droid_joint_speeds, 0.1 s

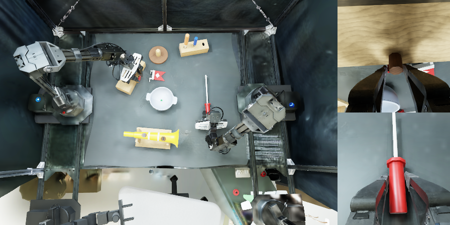R joints 41 30 34 -43 81 162, -27 -220 14, 89 2 -45, 2 -100 0, 22. L joints 29 8 32 -17 43 -114, 134 129 46, -11 -22 -97, 90 -44 0, 23. Camera -266 -8 1058, 21 -1 -98, -1 -100 1

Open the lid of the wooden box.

[0.00, 0.00, 0.00, 0.00, 0.00, 0.00, 1.00, -0.40, 0.31, -0.50, 0.80, 0.62, -0.89, 1.00]
